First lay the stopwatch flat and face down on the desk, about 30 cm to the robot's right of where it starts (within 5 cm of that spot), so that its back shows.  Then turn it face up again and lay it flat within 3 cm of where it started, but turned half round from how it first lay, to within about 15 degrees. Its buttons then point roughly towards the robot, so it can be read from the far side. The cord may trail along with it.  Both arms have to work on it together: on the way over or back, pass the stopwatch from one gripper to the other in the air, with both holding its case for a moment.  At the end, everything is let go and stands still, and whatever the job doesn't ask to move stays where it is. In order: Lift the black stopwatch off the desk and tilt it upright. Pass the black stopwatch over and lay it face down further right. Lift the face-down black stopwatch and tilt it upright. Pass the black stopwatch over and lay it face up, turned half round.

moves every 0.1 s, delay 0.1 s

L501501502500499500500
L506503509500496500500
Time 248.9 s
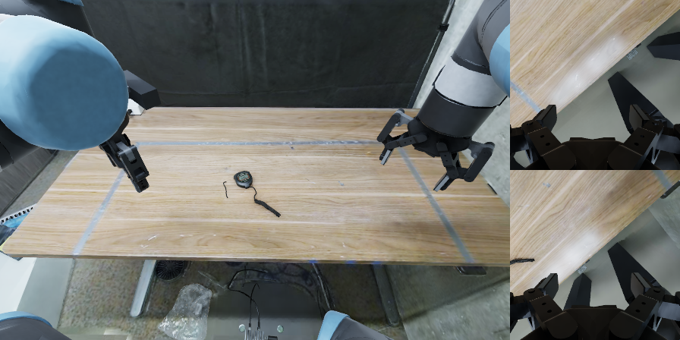C547 R569586320499600500574501433085 L441588321497600499574501433085

L512506519500491500500
L519510530500487500500
L524514539501483500500
L530519546501479500500
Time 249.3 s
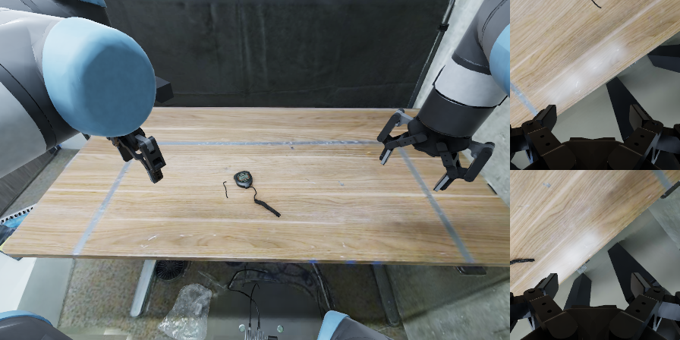C547 R569586320499600500574501433085 L446590329498600499581501442085

L534525551501476500500
L538532554500474499500
L540538555500473499500
L542543554500472499500
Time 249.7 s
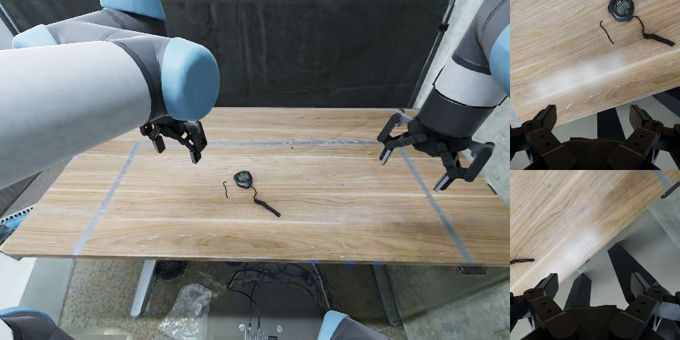C547 R569586320499600500574501433085 L458600348498600500595501469085

L542548552500472500500
L541552549500472500500
L539554545500473500500
L536554539500474499500
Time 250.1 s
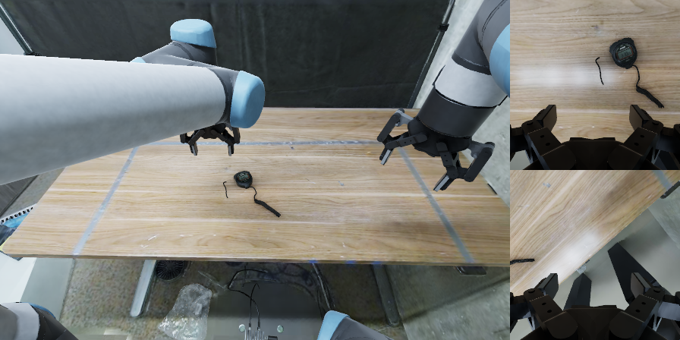C547 R569586320499600500574501433085 L473617367499600500600501504085

L533552533500477499500
L528548526500480500500
L523541520500484500500
L517532514500488500500
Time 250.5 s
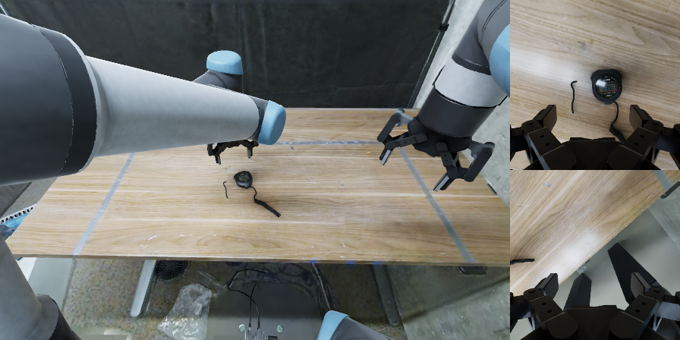C547 R569586320499600500574501433085 L484635379500600500595500532085

L510521508500492500500
L505510503499497500500
L501503500
hold
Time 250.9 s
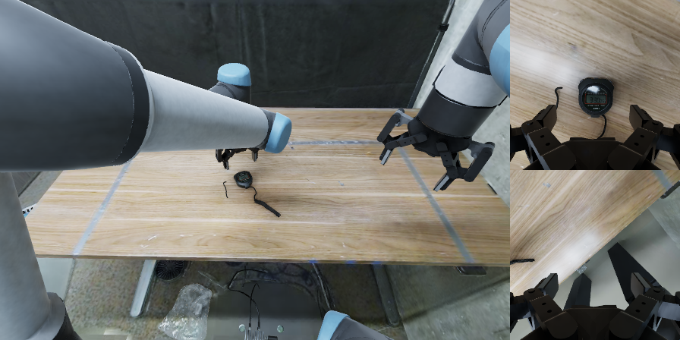C547 R569586320499600500574501433085 L487641382500600500591500541085

L499502499
L499502499
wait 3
L500518504
L499550511
L498564512500501500500
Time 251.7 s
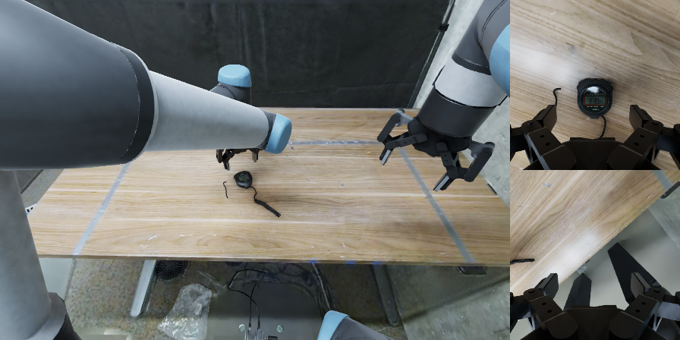C547 R569586320499600500574501433085 L487645383500600500592500540085

L497543507
L498513501
hold
hold
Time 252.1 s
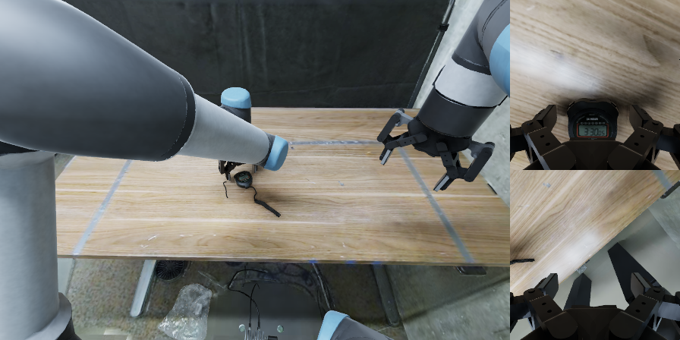C547 R569586320499600500574501433085 L487658385500600500592500539085

hold
L500499500500500500460
L500499500500500500460
L500499500500500500460
L500499500500500500460
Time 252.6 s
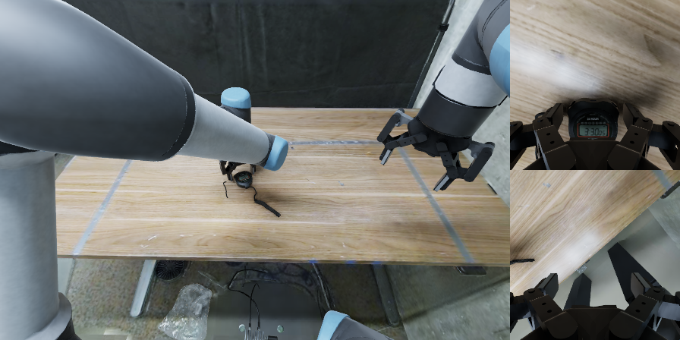C547 R569586320499600500574501433085 L487658385500600499592500539063

L500499500500500500460
L500499500500500500460
L506487501503497494460
L519457502510492481490
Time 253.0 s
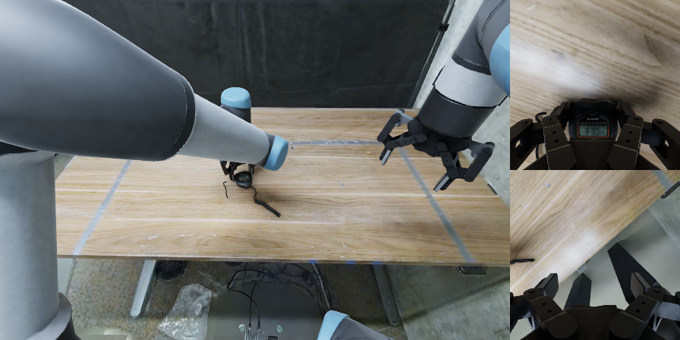C547 R569586320499600500574501433085 L487658385501600500592500540056

L529427500515489469490
L526428498513491471490
L513459498507495484490
L503488499502498496490
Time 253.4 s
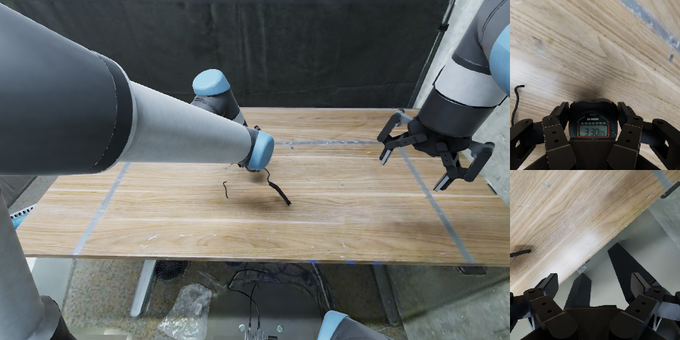C547 R569586320499600500574501433085 L495637385530594516582466547056

hold
hold
hold
hold
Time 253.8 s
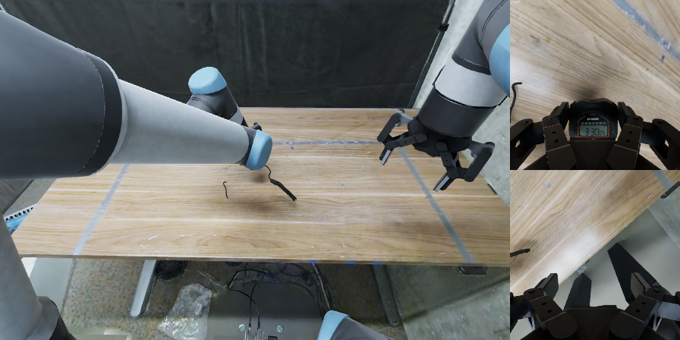C547 R569586320499600500574501433085 L495636385531594517581465547056

hold
hold
hold
hold
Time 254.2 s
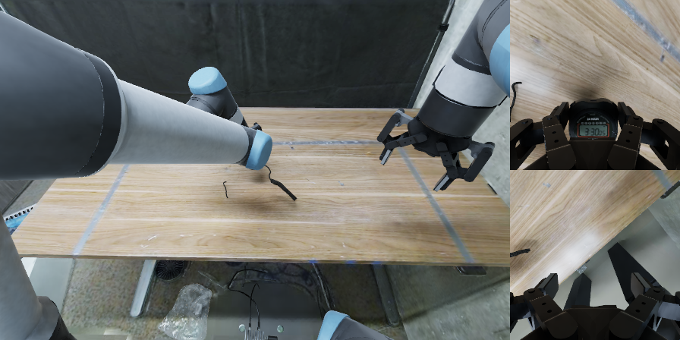C547 R569586320499600500574501433085 L495636385531593517581464547056

L502499502500500499490
L506498505501500497490
L513495510503499493490
L520493516505498490490
L525490521506497486490
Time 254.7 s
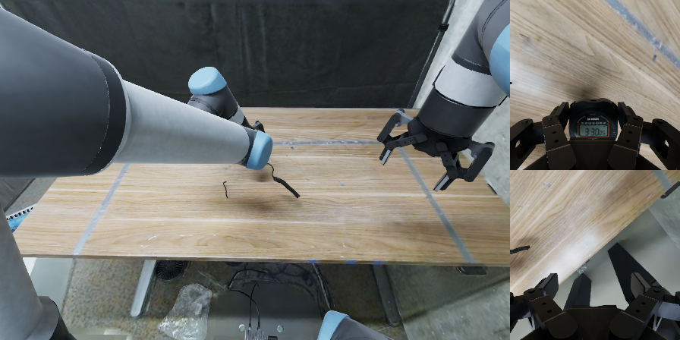C547 R569586320499600500574501433085 L498635386534592519579461547056

L529487523506497484490
L531484524507498481490
L533480524508499480490
L533477523509500478490
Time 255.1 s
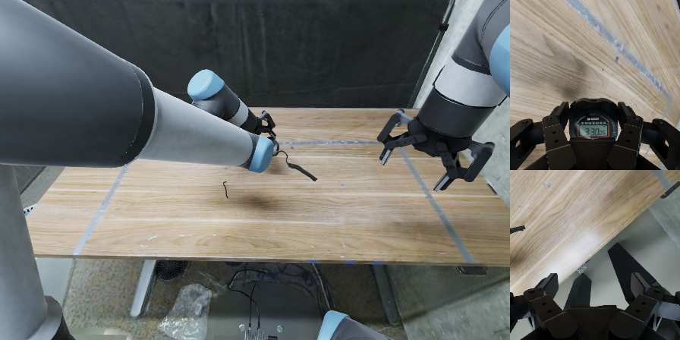C547 R569586320499600500574501433085 L509629395553580528567440544056

L532474519509500477490
L530473514509502476490
L526472509509504477490
L523473503509505477490
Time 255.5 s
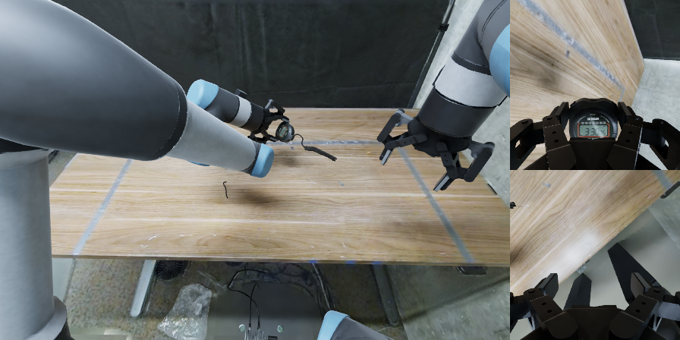C547 R569586320499600500574501433085 L521619401574557536546418535056

L518474497509506478490
L514478491509507479490
L510481486510509481490
L506485482509509483490
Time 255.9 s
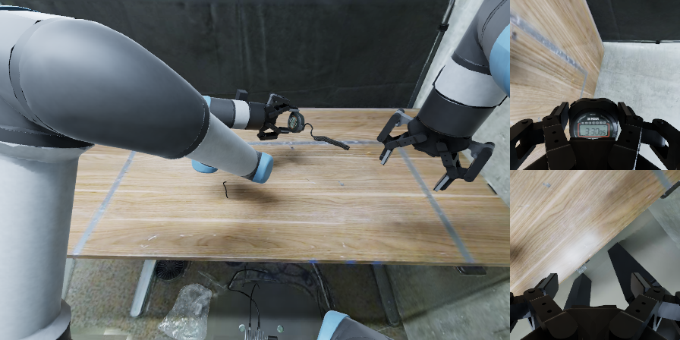C547 R569586320499600500574501433085 L528609399589530534524405521056

L503489479509510485490
L500493478508509488490
L499497478508509490490
L497500480506507492490
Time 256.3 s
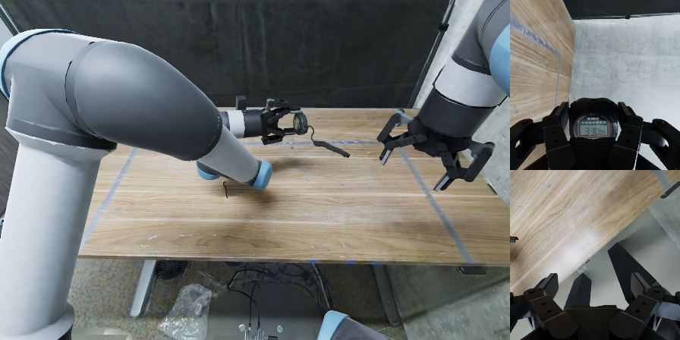C547 R569586320499600500574501433085 L530605390596510525508401507056

L497502483505506493490
L497503488504504495490
L498503493503503497490
L498503499
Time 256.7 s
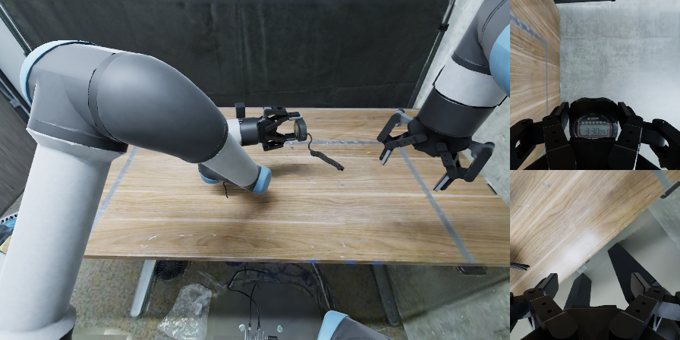C547 R569586320499600500574501433085 L529605384598500518500400500056

L498502501
L498502503
L499502502
L499502502
L499502502
L499502502
L499502502
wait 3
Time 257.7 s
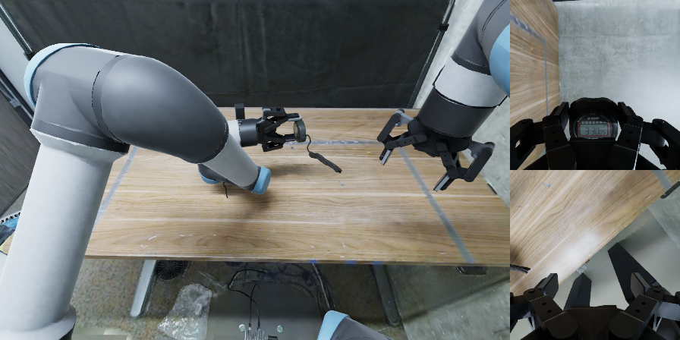C547 R569586320499600500574501433085 L529605384598500517500400500056

hold
R498501501499501501500
R494504504496505505500
R487507509492510511500
R480510514487516517500
R474511518482521521500
R471511522477527523500
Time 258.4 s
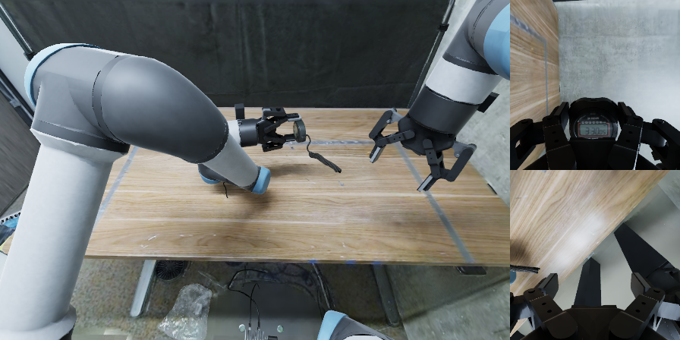C547 R563589323483598489564502423085 L529605384598500517500400500056

R468509527471531524500
R468506532465535524500
R469504539460536524500
R472503545455537522500
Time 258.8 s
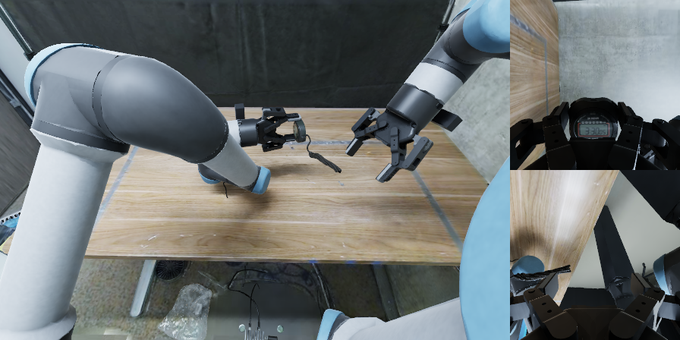C547 R551592333447578468531483406085 L529605384598500517500400500056

R476504552451536519500
R482506556448535516500
R488510560448532514500
R493514560449528513500
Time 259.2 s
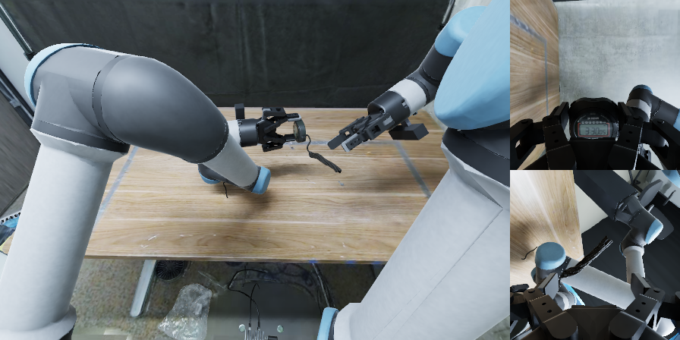C547 R542594351416539462501431427085 L529605384598500517500400500056

R497519559452524511500
R500521553457520509500
R502522545463515507500
R503518534472511506500
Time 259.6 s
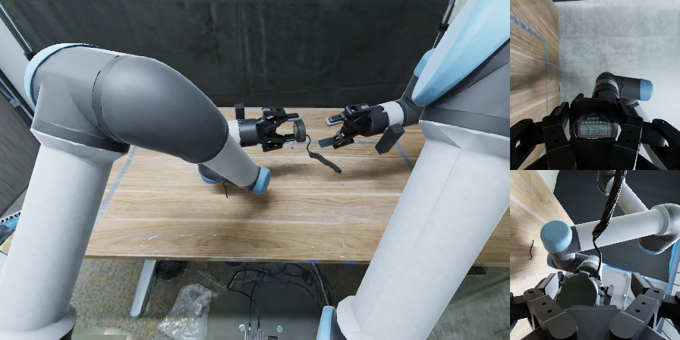C547 R540601371403508476497402479085 L529605384598500517500400500056

R503513522483507503500
R502506510493503501500
R502502503
R502500501
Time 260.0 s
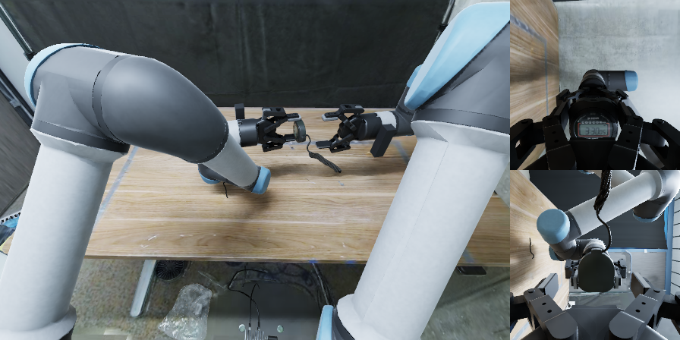C547 R541605378402500483500400500085 L529605384598500517500400500056

hold
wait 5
R485500499
R458499495
R447498492
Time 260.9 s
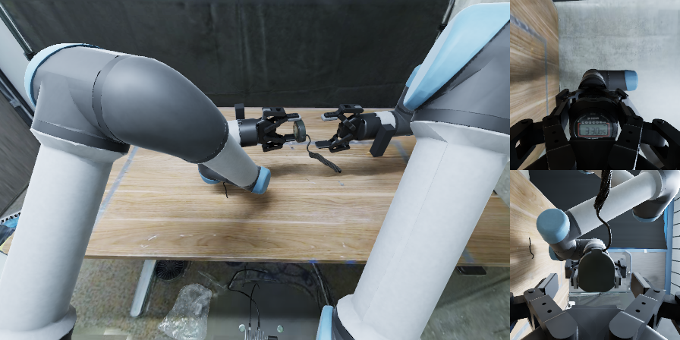C547 R538605378402500483500400500085 L529605384598500517500400500056

R465497493
R488498497
R499499499
R499499499
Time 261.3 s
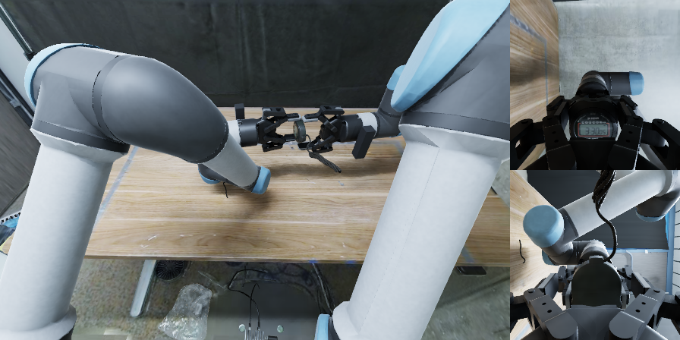C547 R527605376402500483500400500085 L529605384598500517500400500056

R499499499
R499499499
R499499499
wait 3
R499499500500500500483
R500499500500500500483
R500499500500500500485
hold
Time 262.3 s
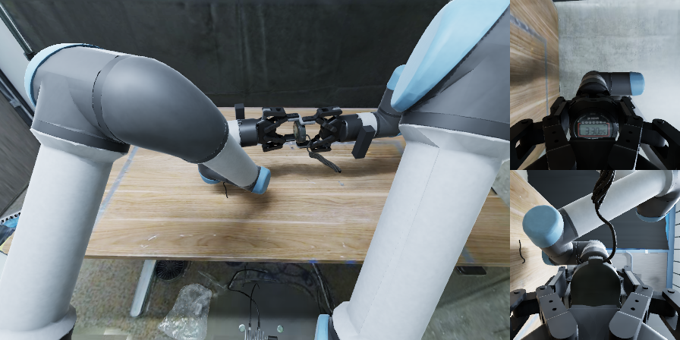C547 R527605376402500483500400500068 L529605384598500517500400500056

R500500500500500500494
R500500500500500500494
R500500500500500500495
hold
